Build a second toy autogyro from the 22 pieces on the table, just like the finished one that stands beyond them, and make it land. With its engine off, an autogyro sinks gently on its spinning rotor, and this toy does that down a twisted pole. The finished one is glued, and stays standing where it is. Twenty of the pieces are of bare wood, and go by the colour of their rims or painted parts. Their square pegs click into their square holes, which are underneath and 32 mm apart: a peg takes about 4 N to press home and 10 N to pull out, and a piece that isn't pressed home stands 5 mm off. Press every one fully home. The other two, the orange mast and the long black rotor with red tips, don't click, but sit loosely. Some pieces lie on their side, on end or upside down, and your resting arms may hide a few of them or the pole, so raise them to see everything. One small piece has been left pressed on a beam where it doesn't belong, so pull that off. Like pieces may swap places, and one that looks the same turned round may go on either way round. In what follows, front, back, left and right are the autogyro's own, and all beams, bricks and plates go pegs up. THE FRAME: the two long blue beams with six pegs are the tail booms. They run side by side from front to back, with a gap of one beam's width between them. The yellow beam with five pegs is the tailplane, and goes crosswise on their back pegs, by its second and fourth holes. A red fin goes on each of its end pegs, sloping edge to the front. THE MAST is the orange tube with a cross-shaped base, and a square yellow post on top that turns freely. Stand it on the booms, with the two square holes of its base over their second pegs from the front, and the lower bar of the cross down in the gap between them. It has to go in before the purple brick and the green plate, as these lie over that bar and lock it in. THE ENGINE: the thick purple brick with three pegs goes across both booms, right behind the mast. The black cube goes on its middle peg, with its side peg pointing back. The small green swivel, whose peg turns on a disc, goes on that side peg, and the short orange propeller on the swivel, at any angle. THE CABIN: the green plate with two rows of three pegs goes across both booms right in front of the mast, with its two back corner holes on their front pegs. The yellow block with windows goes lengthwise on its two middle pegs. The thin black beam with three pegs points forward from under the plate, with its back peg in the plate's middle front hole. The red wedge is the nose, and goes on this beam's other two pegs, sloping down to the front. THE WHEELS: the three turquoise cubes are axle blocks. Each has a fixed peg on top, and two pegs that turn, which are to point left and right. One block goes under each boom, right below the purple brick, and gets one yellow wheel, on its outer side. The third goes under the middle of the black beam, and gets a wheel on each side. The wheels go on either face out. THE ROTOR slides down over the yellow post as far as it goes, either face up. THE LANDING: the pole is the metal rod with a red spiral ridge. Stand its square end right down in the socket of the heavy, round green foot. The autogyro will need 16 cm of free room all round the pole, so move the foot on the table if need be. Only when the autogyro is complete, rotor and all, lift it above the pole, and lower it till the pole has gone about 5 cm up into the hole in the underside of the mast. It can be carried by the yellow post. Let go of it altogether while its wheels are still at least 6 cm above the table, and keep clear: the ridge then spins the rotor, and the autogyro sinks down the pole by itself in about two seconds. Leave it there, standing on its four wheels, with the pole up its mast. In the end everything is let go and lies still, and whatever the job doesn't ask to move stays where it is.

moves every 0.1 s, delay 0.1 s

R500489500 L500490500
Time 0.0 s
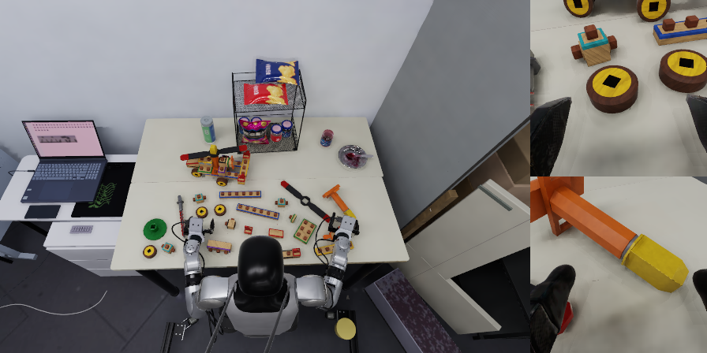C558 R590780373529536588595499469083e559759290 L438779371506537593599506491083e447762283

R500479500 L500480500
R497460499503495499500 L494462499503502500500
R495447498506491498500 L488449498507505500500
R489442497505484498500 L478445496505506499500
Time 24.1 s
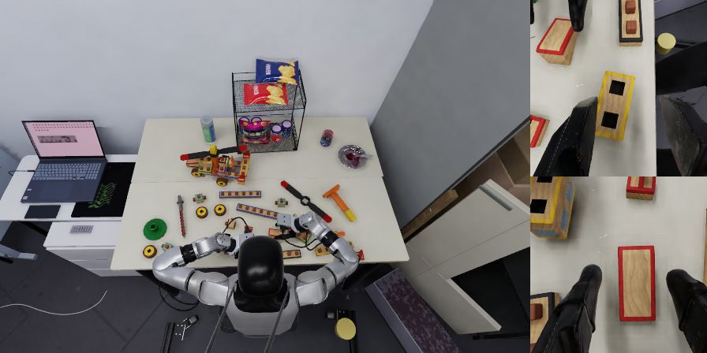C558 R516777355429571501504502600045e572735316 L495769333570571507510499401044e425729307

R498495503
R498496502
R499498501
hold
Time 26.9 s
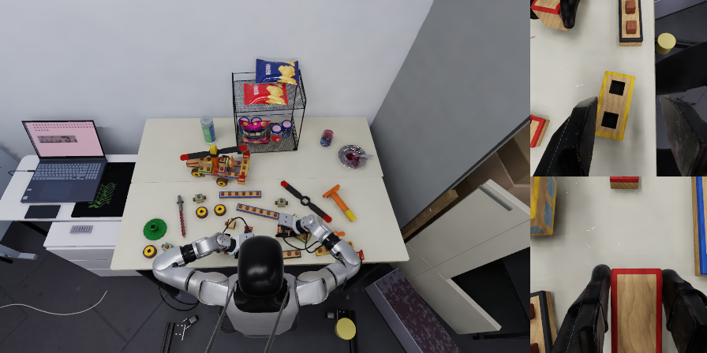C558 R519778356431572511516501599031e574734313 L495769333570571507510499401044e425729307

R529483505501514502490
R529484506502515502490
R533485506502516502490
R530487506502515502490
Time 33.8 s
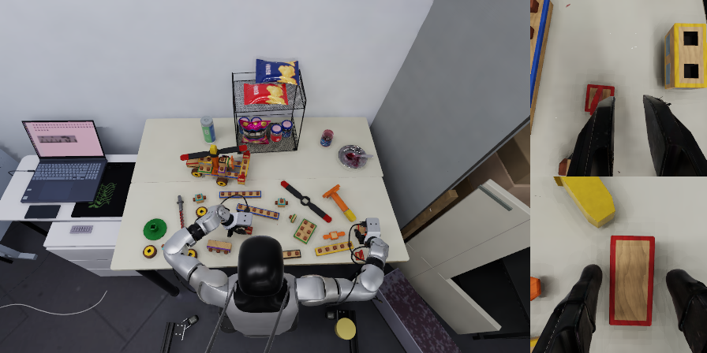C558 R607782359499573568600500502045e583729294 L486770353554584495491500400020e432726320

R497480503504500501500 L494499513501502503500
R498482503504500500500 L496498512501502502500
R498483504504499500500 L497498511501502502500
R499482505504499500500 L498498511502502502500
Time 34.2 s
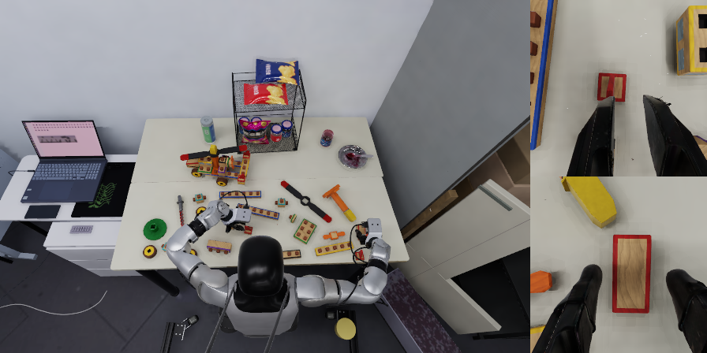C558 R607779357499573568600500502045e584726291 L484770357551586493488499401020e434726322

R499483504504499500500 L497498511502502502500
R499485504504499500500 L498497509
R499488506504499500500 L499497506
R499489507504499500500 L500497504
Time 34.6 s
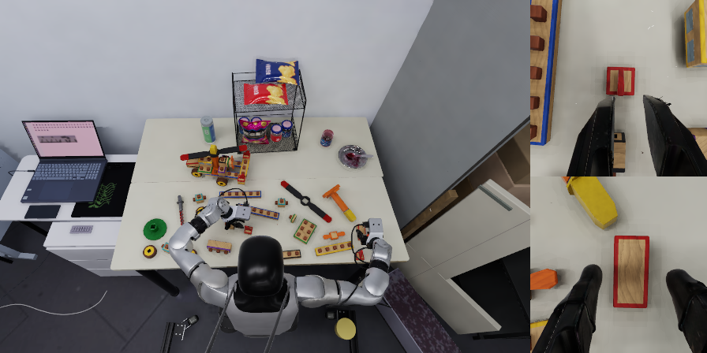C558 R607776356498573569600501502045e584725290 L483771359549587492486499401020e435725324

R499490507503499500500 L501497503
R500490507503499500500 L501497503
R500490506503500499500 L502497503
R500493504 L502497502
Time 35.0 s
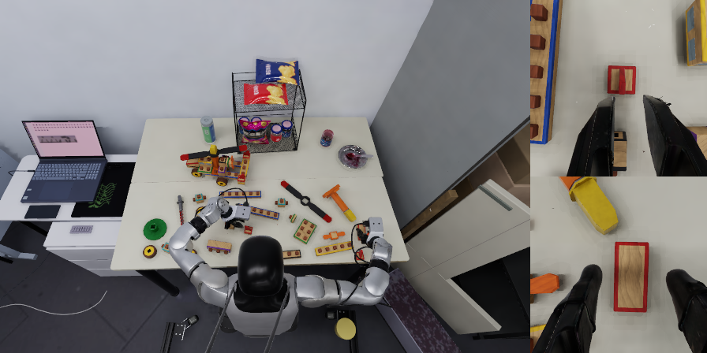C558 R607775357498572570600501502045e585724290 L483770360549587493485500401020e435725324

R499495503 L501498501
R500497503 L500498501
R500498501
hold
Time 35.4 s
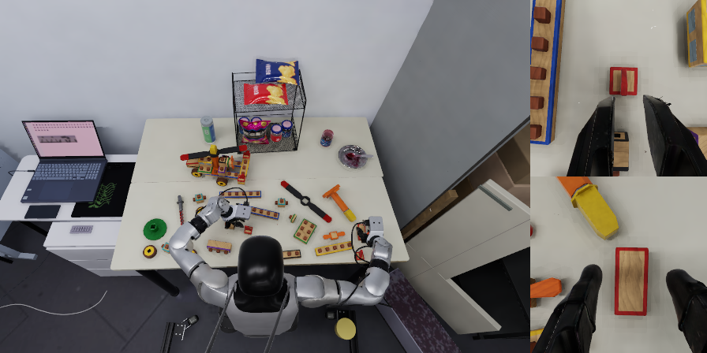C558 R607774358498571571600500502045e585724290 L483770360549587493485500401020e436725324

hold
hold
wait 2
L502506500500502501500
L504512501500503501500
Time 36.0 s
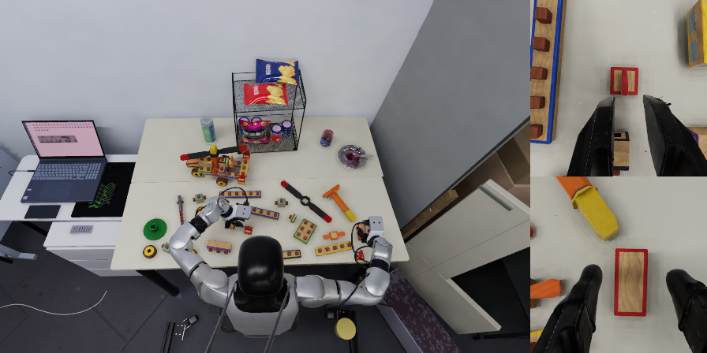C558 R607774358498571571600500502045e585724290 L483770360549587493485501401020e436725324

L506518501499503501500
L506522500
L504523498
L504521498
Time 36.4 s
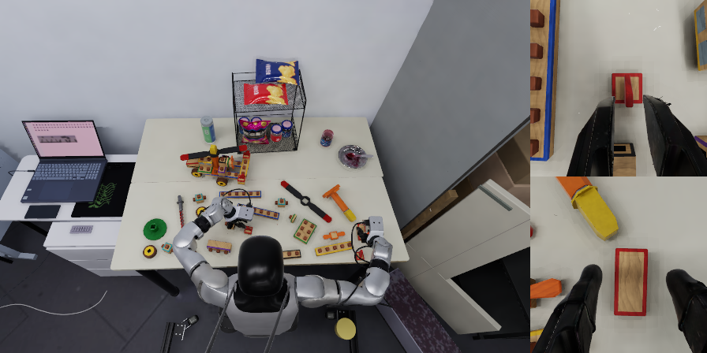C558 R607774358498571571600500502045e585724290 L486775360548587491482500402020e438728325

L503516498
L502512498
L501509498
L501507498
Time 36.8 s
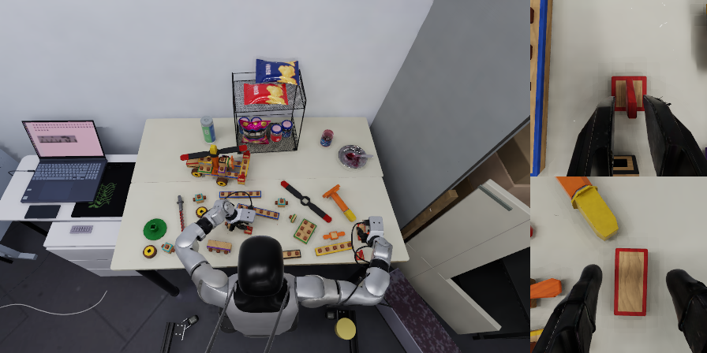C558 R607774358498571571600500502045e585724290 L487779360548587492482500402020e439730325

L501505498499501500480
L500505497499501500480
L500505497499501500491
L500504497499501500495
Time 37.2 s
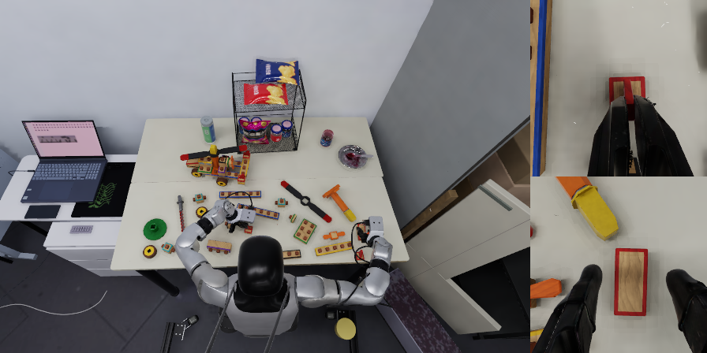C558 R607774358498571571600500502045e585724290 L487779361548587492482501402005e440730326

L500504497499500500495
L500504497499500500495
L500494497
L500485497
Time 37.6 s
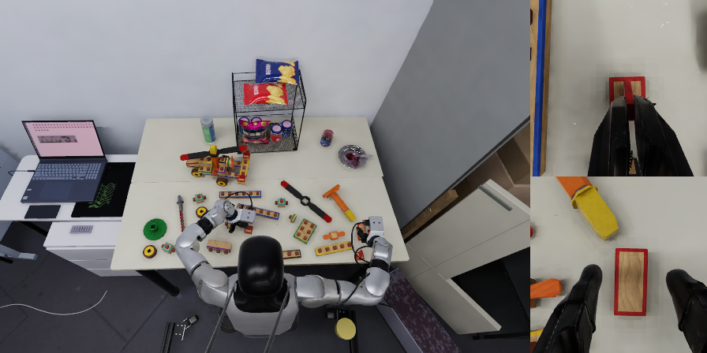C558 R607774358498571571600500502045e585724290 L487779361548587492482501402005e439730325

L487471497499501498495
L476458501500502494495
L468461502501501493495
L469470501501501493495
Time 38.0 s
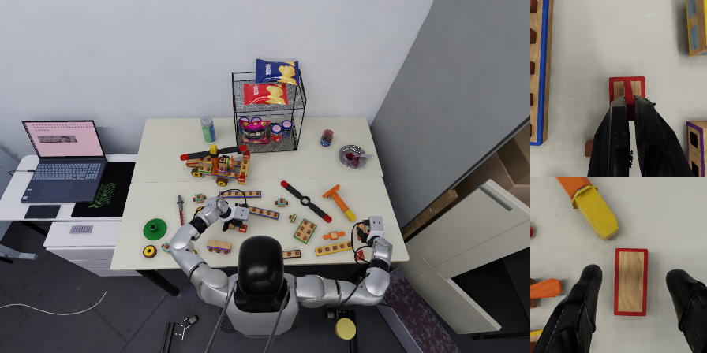C558 R607774358498571571600500502045e585724290 L480772360549587490482499402005e435726323

L469477502502500495495
L466487502504497496495
L463494504506494497495
L464498504506493498495
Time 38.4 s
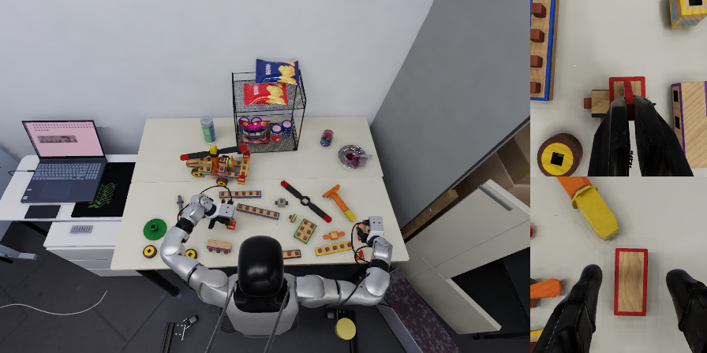C558 R607774358498571571600500502045e585724290 L467766359552585492483501401005e430723318

L467504505504492499495
L468510505502491501495
L470513504501491502495
L477508504501493502495
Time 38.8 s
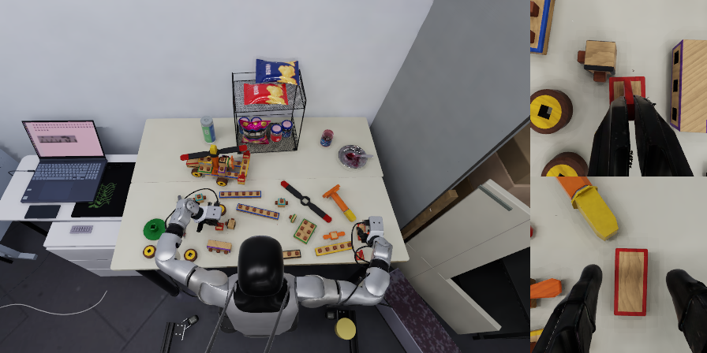C558 R607774358498571571600500502045e585724290 L456770360552586499493503400005e427724314

L484511503500495502495
L489513502500496501495
L491514501499497501495
L493511501e502500503
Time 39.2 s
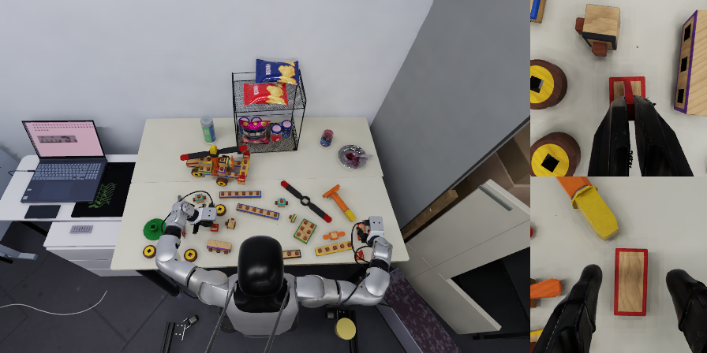C558 R607774358498571571600500502045e585724290 L451775360550587501498502400005e427725313

L494509502499498501495e502498503
L495506501
L495505502499497500495
L497505502
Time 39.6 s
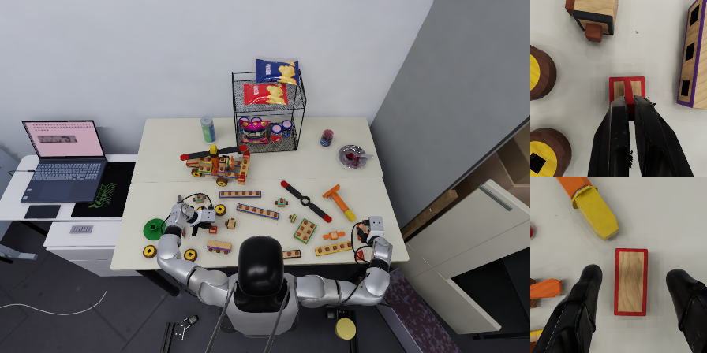C558 R607774358498571571600500502045e585724290 L449779360548588500499500400005e428726314

L497505502500497500495
L496504502
L497504502
L497504501
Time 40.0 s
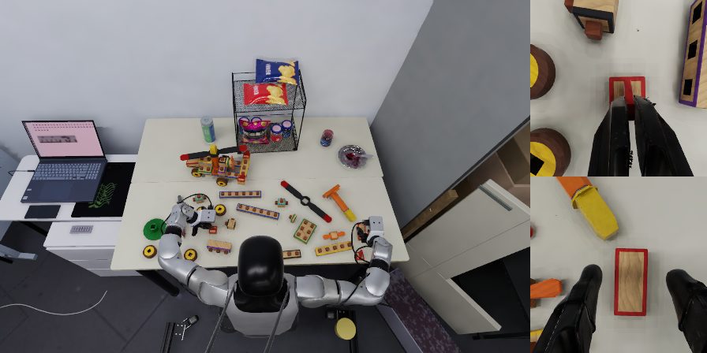C558 R607774358498571571600500502045e585724290 L449779360549587500499500400005e428726315

L497504501
L497503501
L497503501
L497504501
L497503501
L497503501
L497504501
L497503501
L497503501
L497504501
L497503501
R485500504500494500500 L497503501500497500516
R470501507500488500500 L497504501500497500515
R460501509500485500500 L497502500499498500511
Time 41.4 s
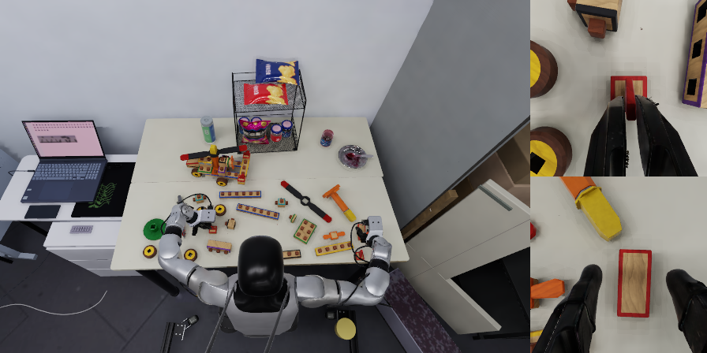C558 R604774359496571571600500505045e585724290 L449780360548587501501500400013e428727315

R458502509500484500500 L497492501
R458502509500484500500 L496485501
R459501509500484499500 L495481502
R458502508500484499500 L489480495
